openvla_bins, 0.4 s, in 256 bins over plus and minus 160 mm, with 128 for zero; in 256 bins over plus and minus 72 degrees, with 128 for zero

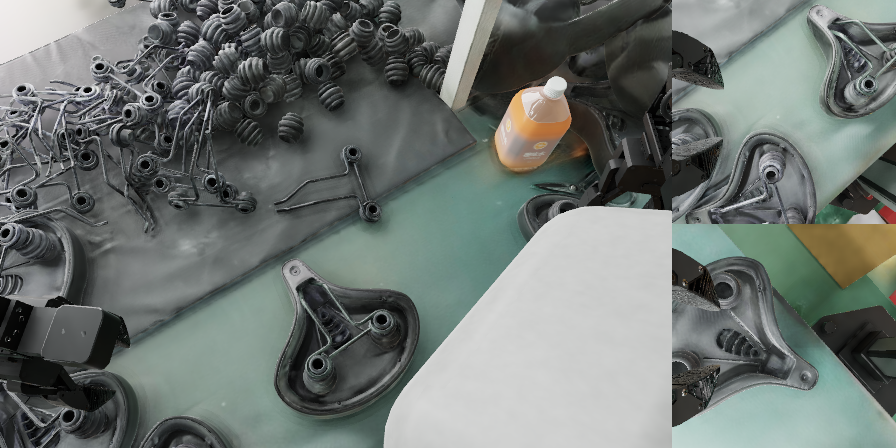R 413 13 786, 0 64 77, -98 -15 12, 55. L -267 174 628, 25 43 86, -14 90 -41, 50. Camera 873, 0 -41 -91

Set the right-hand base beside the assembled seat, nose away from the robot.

82 133 140 138 125 96 150 128 128 128 128 128 128 137
